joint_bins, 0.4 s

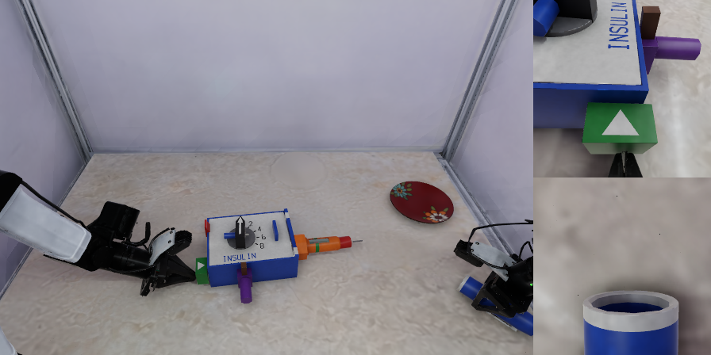R joints -24 79 33 -35 -18 -65, 221 -433 23, 25 24 -94, 69 -72 0, 60. L joints -19 102 34 12 52 45, 264 173 35, 7 -86 -51, -99 -13 7, 0. Camera -169 10 665, 77 0 -64, 0 -100 0

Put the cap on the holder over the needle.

129 127 128 129 129 130 146 128 128 128 128 128 128 0
